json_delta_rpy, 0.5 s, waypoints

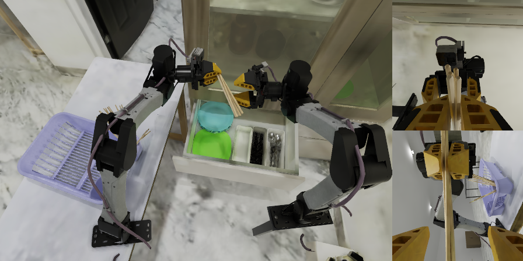R 362 -116 270, 13 99 -1, -6 0 -100, 62. L 432 -63 279, -8 -100 -1, 4 -1 100, 7. Camera -87 43 860, 47 -2 -88, -9 -100 -2

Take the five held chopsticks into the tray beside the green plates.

{"right": {"position": {"x": 21.7, "y": 48.7, "z": 14.6}, "rotation": {"roll": -0.1, "pitch": -2.7, "yaw": 0.4}, "grip": 0.48}, "left": {"grip": 0.00}}
